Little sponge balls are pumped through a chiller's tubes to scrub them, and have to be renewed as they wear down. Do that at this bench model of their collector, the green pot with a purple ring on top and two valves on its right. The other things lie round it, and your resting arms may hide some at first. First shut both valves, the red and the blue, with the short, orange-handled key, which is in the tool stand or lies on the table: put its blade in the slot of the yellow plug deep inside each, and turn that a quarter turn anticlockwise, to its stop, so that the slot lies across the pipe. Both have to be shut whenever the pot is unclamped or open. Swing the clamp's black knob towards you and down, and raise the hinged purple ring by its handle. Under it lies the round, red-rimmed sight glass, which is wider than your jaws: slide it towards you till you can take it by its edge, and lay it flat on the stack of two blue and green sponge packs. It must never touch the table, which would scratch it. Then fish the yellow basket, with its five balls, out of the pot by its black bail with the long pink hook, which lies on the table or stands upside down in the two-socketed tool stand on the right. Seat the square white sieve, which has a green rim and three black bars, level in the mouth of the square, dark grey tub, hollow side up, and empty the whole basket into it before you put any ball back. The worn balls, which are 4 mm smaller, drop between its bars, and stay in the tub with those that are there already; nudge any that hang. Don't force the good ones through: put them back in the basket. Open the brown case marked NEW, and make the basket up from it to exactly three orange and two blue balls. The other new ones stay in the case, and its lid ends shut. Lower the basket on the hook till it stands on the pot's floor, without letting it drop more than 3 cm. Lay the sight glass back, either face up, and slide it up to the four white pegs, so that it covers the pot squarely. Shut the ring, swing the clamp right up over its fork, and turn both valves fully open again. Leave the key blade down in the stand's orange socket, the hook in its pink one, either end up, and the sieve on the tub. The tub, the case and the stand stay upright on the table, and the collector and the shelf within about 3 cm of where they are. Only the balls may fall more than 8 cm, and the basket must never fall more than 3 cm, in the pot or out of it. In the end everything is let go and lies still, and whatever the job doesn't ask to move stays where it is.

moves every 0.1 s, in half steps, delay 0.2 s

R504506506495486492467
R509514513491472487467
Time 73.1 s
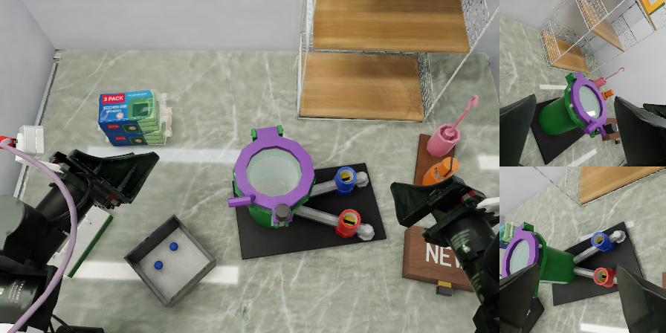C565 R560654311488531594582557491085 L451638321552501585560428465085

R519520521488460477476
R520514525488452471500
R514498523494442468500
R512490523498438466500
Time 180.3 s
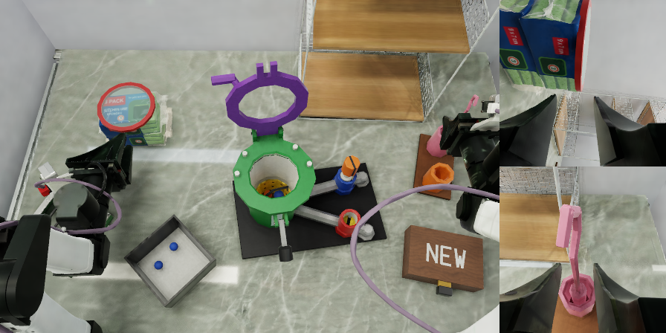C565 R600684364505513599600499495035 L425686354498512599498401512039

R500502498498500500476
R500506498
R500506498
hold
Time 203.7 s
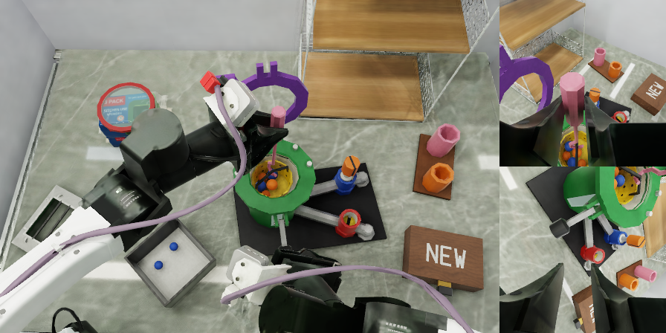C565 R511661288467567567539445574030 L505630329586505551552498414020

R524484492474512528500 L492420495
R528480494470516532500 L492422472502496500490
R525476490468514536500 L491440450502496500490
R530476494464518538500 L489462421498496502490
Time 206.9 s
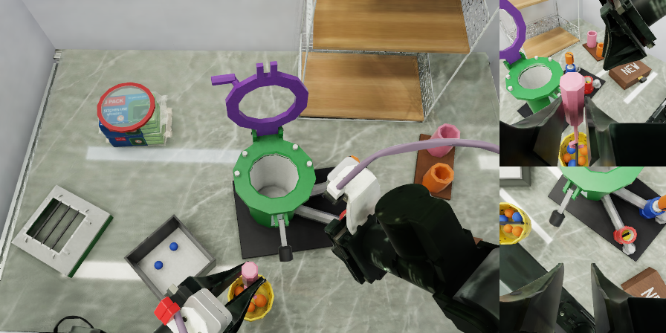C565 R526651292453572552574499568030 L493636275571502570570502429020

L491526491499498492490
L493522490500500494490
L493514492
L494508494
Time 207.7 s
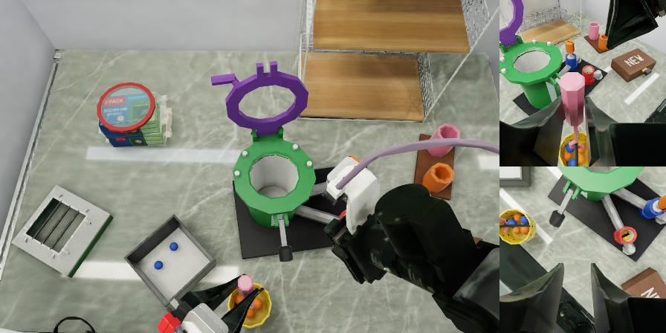C565 R526651292453572552574499568030 L492647273570501572572500430020

L498510496
L498508496
L498502494
L500500494
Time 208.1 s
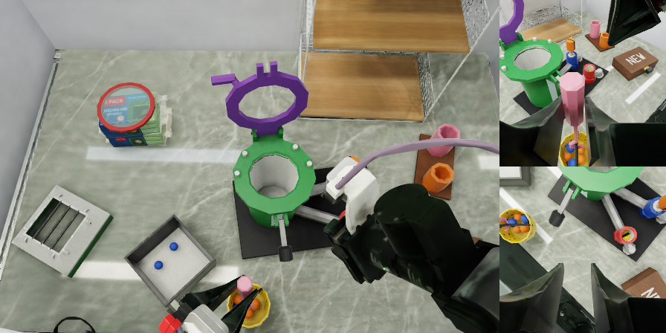C565 R526652292453572552574499568030 L492648273569501572572501431020

L500498494
L500498496
hold
hold
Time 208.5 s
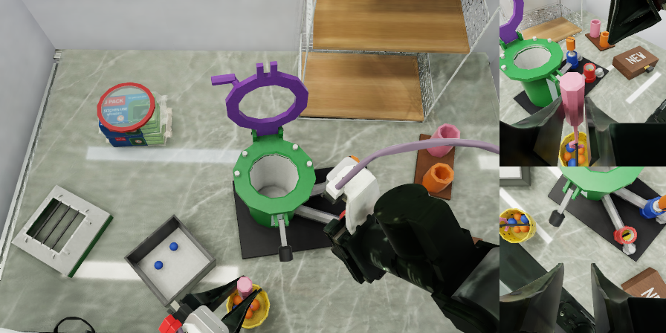C565 R526652292453572552574499568030 L492648273569501572572501431020

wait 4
L496500500500500498490
L494502500498500496490
L494506498
L494514498498500494490
L498526498
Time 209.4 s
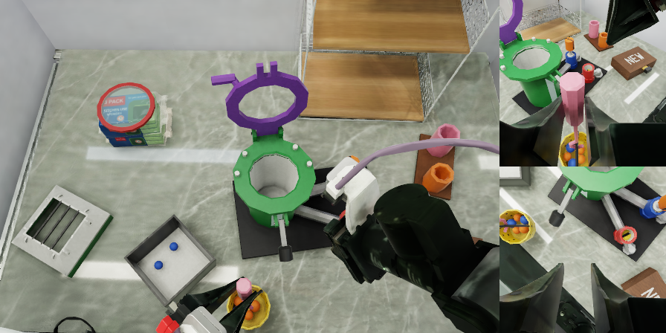C565 R526652292453572552574499568030 L491648272570501572572500430020

L498530500
L500528500
L502524500
L502524500
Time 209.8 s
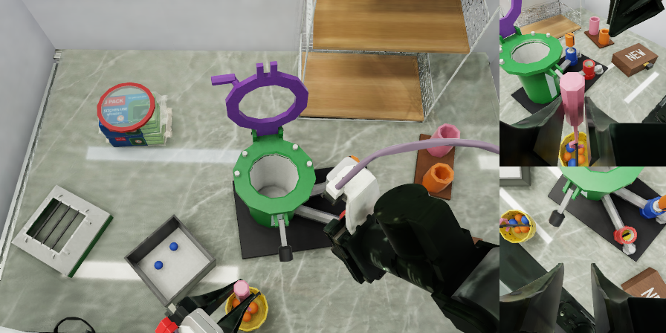C565 R526652292453572552574499568030 L490652272570501571571500430020

L504524500
L504530498
L504532498500500498490
L502530500
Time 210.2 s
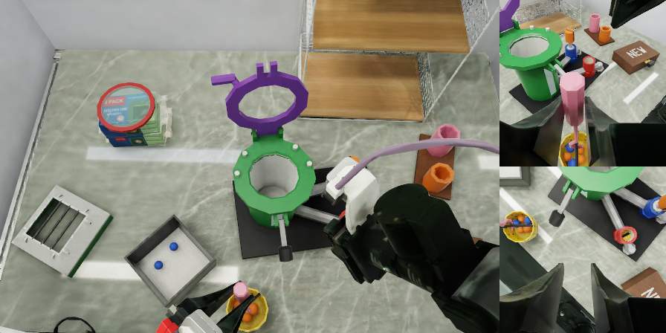C565 R526652292453572552574499568030 L490656272570501572572499430020

L500526502
L500524504500500502490
L500522504
L500522504502502506490
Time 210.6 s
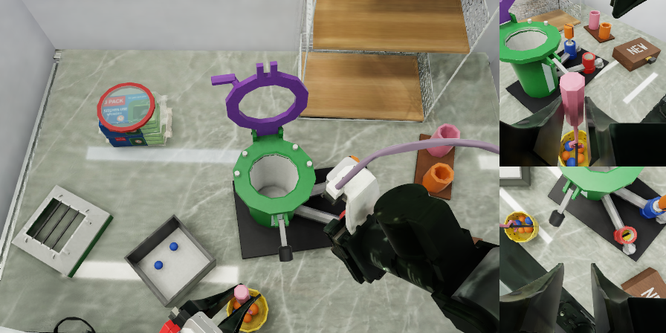C565 R526652292453572552574499568030 L490660272570501571571499430020

L498524504503504508490
L493520511502504506490
L489516513502504506490
L489514515502502506490
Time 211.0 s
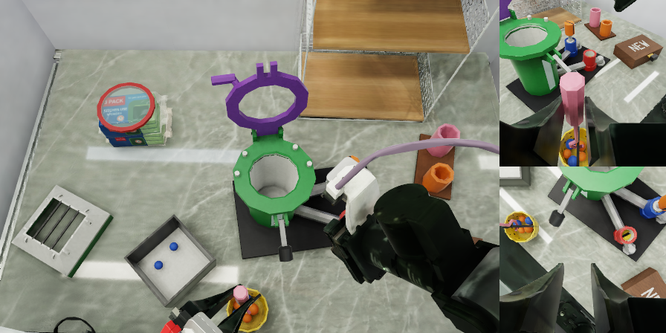C565 R526652292453572552574499568030 L490662272570501571571499430020

L489514515502502506490
L491518515503502508490
L489518517503500508490
L489516517502500506490
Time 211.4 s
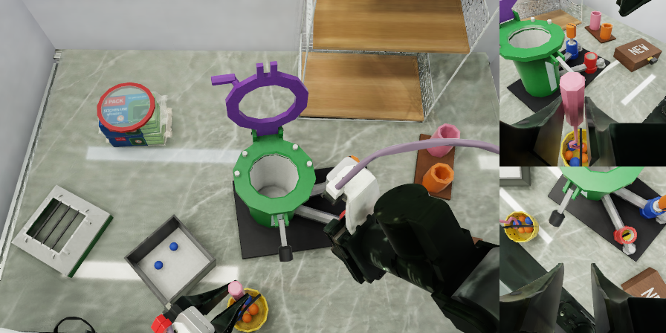C565 R526652292453572552574499568030 L488661274570500571571497430020

L495516510503500508490
L498520506503502510490
L500520504503502510490
L500518504503502510490
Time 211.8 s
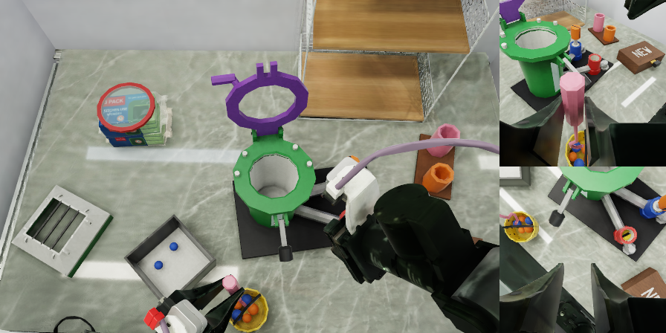C565 R526652292453572552574499568030 L486661276569499572572496431020

L500518504503502510490
L500518504503502510490
L500516502503502508490
L502512502
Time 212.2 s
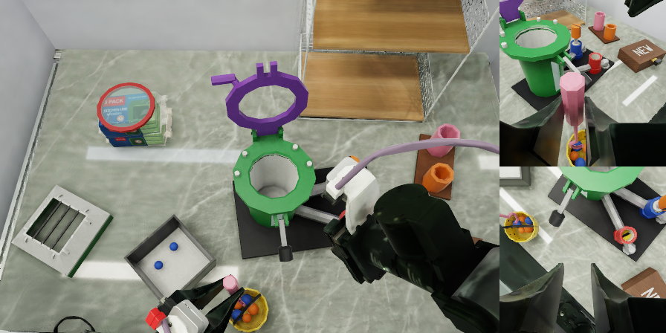C565 R526652292453572552574499568030 L486661276569500572572498431020

L502506500
hold
hold
hold
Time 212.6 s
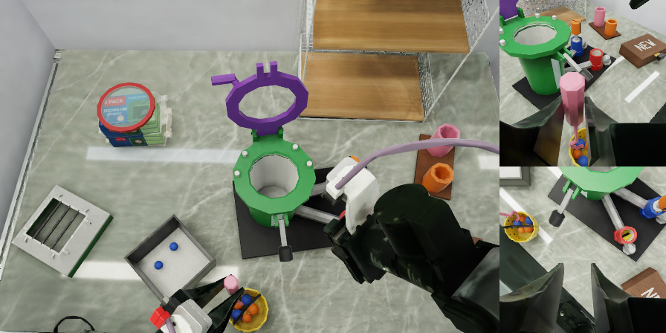C565 R526652292453572552574499568030 L486663276570501571571499430020

hold
hold
hold
hold
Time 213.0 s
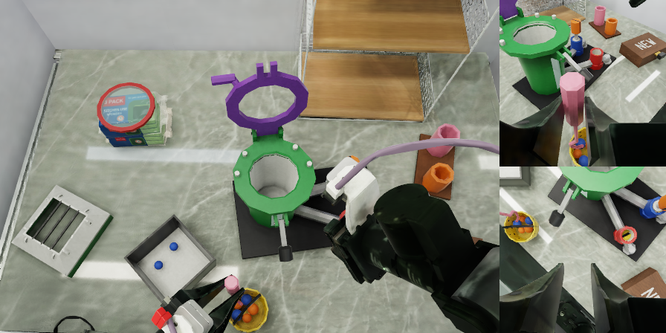C565 R526652292453572552574499568030 L486663276570501571571500430020

R521488521498510498500 L500480500
R541478539496520496500 L500462500
R543474543496522496500 L500458500
R549460551500524498500 L500438500
R549454551502524500500 L500432500498500494490
R554448557502526500500 L500432500
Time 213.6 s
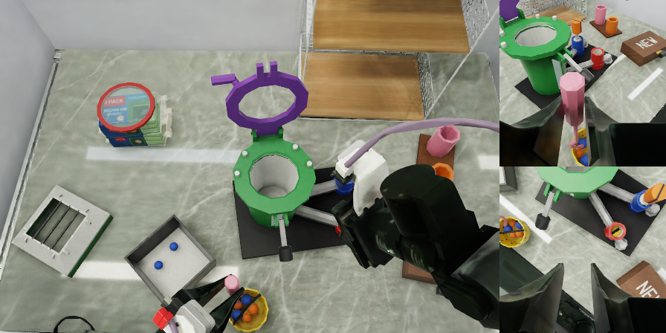C565 R530651298460574554580500560030 L486661276570502571571502430020

R556448562502528498500 L508434501492500503490
R556450562500528498500 L516440501487500511490
R556452558500528498500 L522448501481502517490
R556450560502528500500 L526466498477504522490
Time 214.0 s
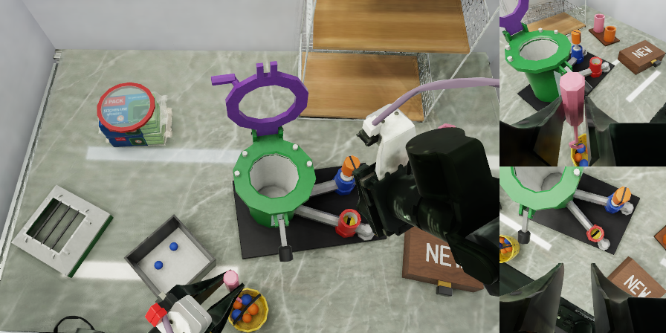C565 R538645307469574560588499547030 L487652276570502571571501430020

R552448563504528500500 L530492496474504530490
R548446561504526502500 L528506496472504532490
R535460542504520502500 L532500496466504534490
R523476519502512500500 L532492496460504535490
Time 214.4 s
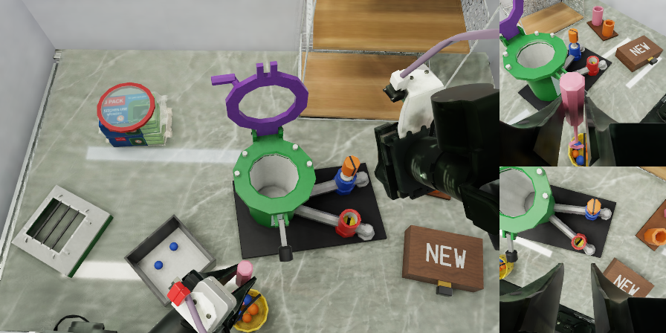C565 R545638318477573564594499534030 L492646277569516570571503430020

R516488499500508500500 L536488496456504539490
R512486495502506500500 L536494492455504541490
R512484497502506500500 L531506488455506543490
R512484497502506502500 L527514486455506545490
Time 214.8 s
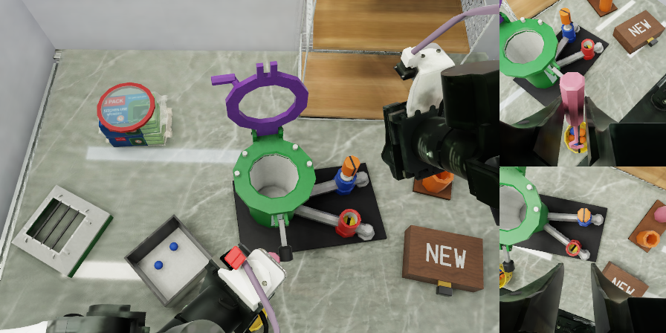C565 R547636322480573565595499530030 L500643278565539565570504428020

R510484499 L523530486455504545490
R508490499 L523544486455504545490
R504496500 L519568485457504543490
L517582485461502541490
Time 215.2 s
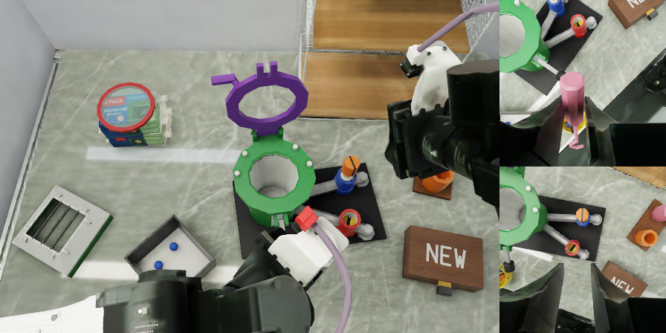C565 R548635322481572566596499529030 L508644278556564553567504426020

L509570485468502532490
L513564487472500526490
L517560489473500522490
L524564492473498522490
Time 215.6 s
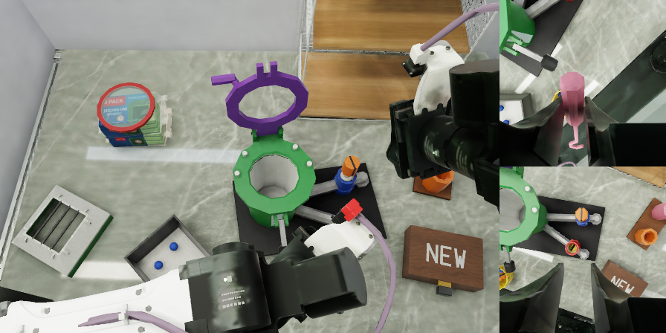C565 R548634321481572566596500528030 L512659277538584538564505423020

L526574494471498524490
L526580494471498524490
L526578494471498524490
L526574494473500524490
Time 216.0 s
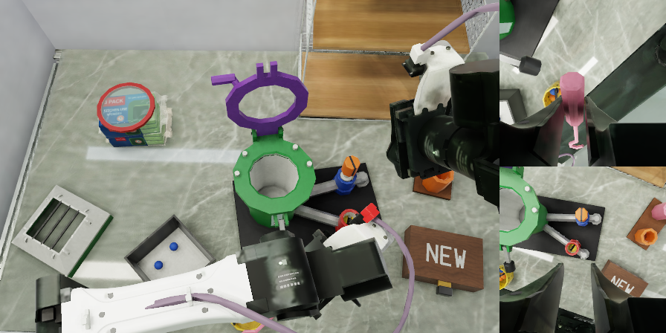C565 R548634322481572566596500528030 L516670277528592528563504423020

L528570494473500524490
L526572494474500526490
L520574493474502526490
L516570493476502526490
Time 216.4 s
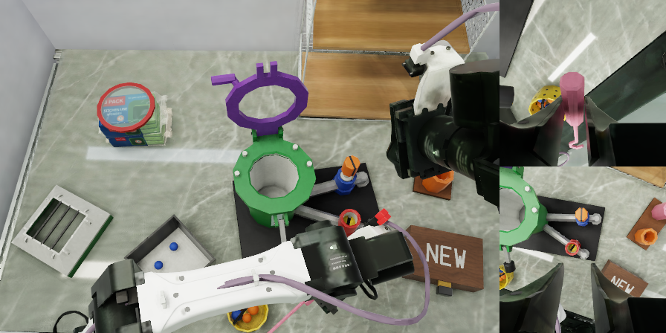C565 R548634322481572566596500528030 L522684277516598515563502423020

L507560491477502524490
L503542492481502521490
L495530492487502515490
L489520493491502511490
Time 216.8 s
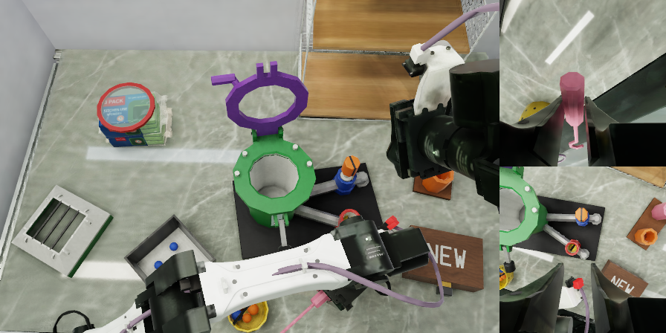C565 R548634322481572566596500528030 L527698277505600505562501422020

L486516495493500509490
L486516497495500508490
L486522497497500508490
L486526497497500508490
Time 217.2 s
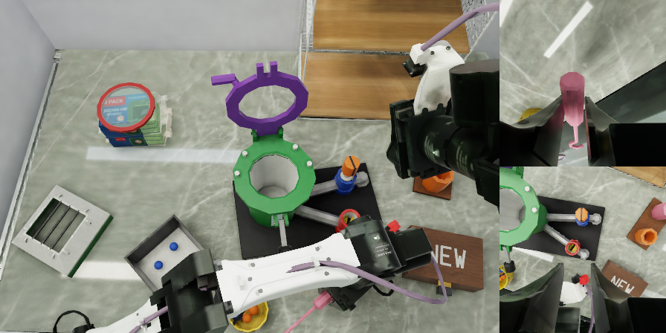C565 R548634322481572566596500528030 L528702277503600501562499421020

L488526497497500508490
L492526499496498506490
L494522498
L492516499
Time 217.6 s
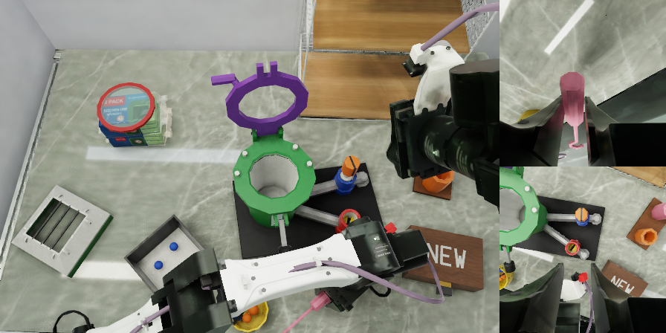C565 R548634322481572566596500528030 L527704277500600500562500421020

L490510499
L490508499
L488506499
L490504499
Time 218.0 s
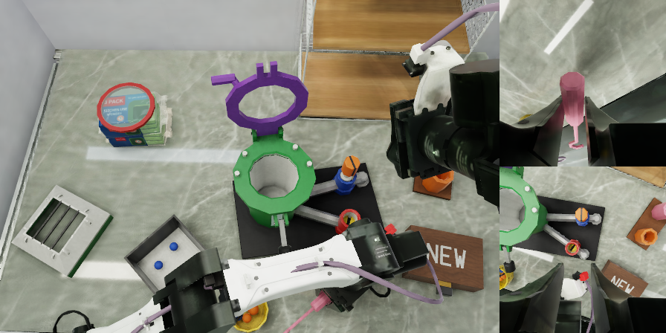C565 R548634322481572566596500528030 L527706277500600500562500421020

L494502498
L496502498
L496502498
L496500498
L496500498
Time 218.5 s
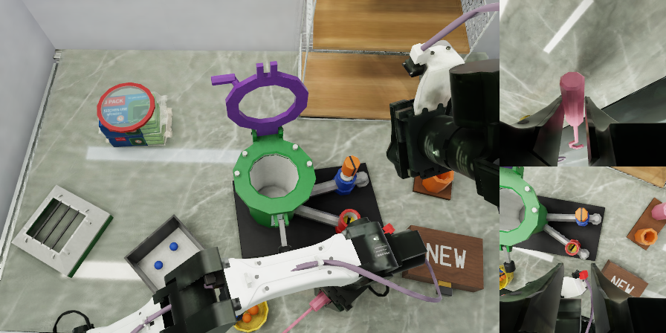C565 R548634322481572566596500528030 L527707277499600499562500421020

hold
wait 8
L506508500500502496490
L508516501
L512520503499502492490
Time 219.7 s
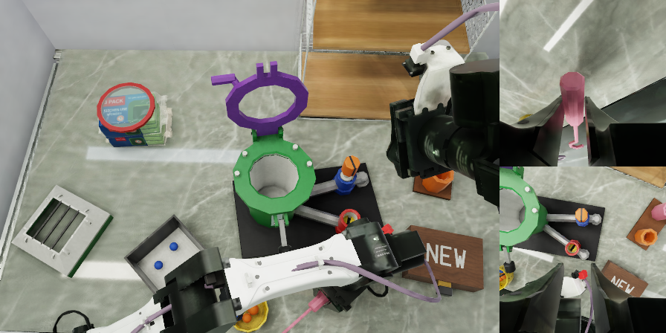C565 R548634322481572566596500528030 L526707277498600499562500422020

L518516505501502490490
L520518507501500490490
L520510507501500490490
L518510507501500490490
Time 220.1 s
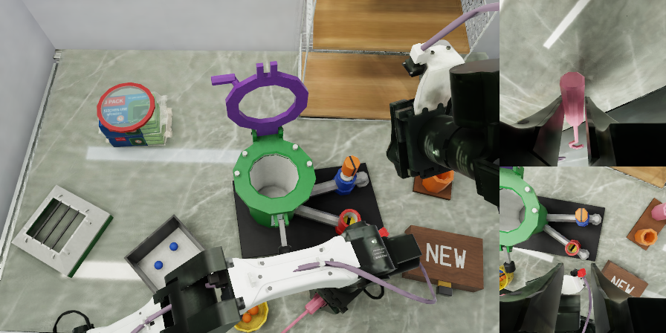C565 R548634322481572566596500528030 L525711276497600498562500422020

L512514505501502492490
L510512505502502494490
L514504507502502494490
L517498509501502492490
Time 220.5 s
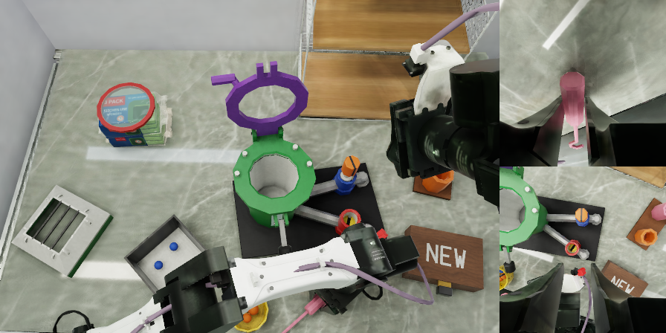C565 R548634322481572566596500528030 L525713276497600497562500422020

L516498507501500492490
L516498507503502492490
L518498507503502492490
L516498507503502492490
L512498507502502494490
L512498507502502494490
L512498507502500494490
L512498505502500494490
L512498505502500494525
L512498505502500494525
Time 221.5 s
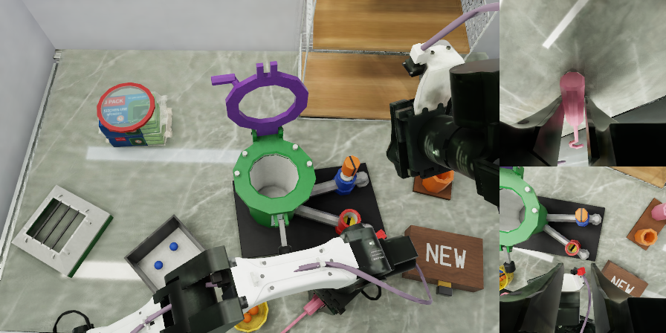C565 R548634322481572566596500528030 L525713276497600497562500422020

L510498505502500494523
L498496500
L492496499
L492496499
